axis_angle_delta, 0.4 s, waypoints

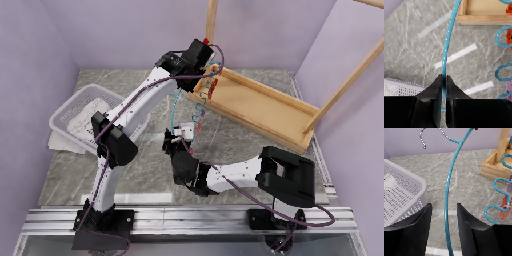R 264 63 197, 98 17 2, 17 -97 -16, 35. L 436 25 243, 69 -4 -72, -43 -82 -37, 6. Camera -123 11 850, 52 -2 -86, -1 -100 2

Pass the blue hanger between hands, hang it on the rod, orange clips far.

right position: 0.8 0.3 -1.3; rotation: -0.68 0.03 0.74 1.4; gripper: 3.6
left position: 0.0 0.0 0.0; rotation: -0.60 0.52 -0.61 0.1; gripper: 0.0
